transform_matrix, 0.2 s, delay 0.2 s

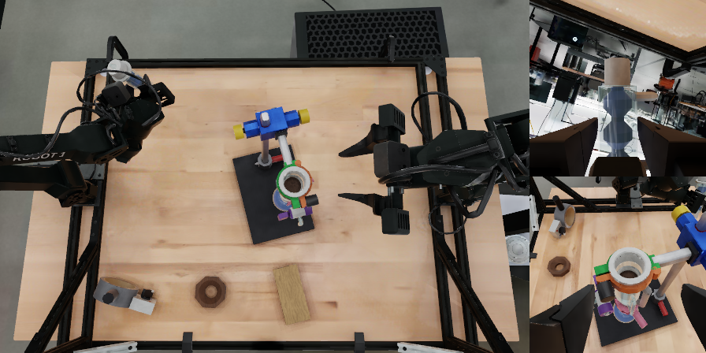R -37 -126 397, 5 78 -63, 100 -3 4, 58. L 246 300 146, 94 7 -33, -17 94 -30, 36. Camera -160 -3 949, 21 1 -98, 0 -100 -1
right matrix: -0.009 0.999 0.046 -0.037 0.629 -0.030 0.777 -0.126 0.777 0.036 -0.628 0.397; gripper: 0.058
left matrix: -0.291 -0.173 0.941 0.246 -0.340 0.938 0.068 0.300 -0.895 -0.300 -0.331 0.146; gripper: 0.036

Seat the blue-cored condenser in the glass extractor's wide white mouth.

left matrix: -0.301 -0.135 0.944 0.237 -0.440 0.898 -0.012 0.283 -0.846 -0.419 -0.329 0.163; gripper: 0.000
